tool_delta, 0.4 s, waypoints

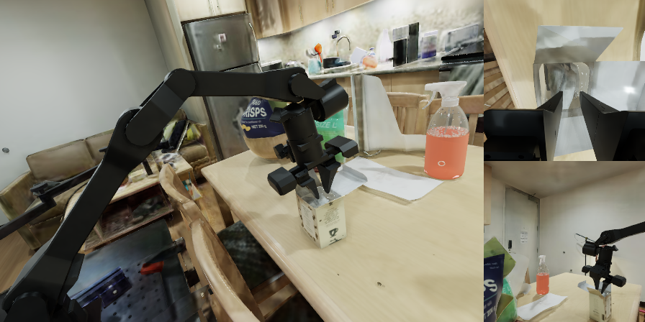R 108 291 444, 17 98 5, 94 -17 29, 22. Camera 408, -9 38 92, 97 23 0

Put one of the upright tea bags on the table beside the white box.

R500497516500500500501
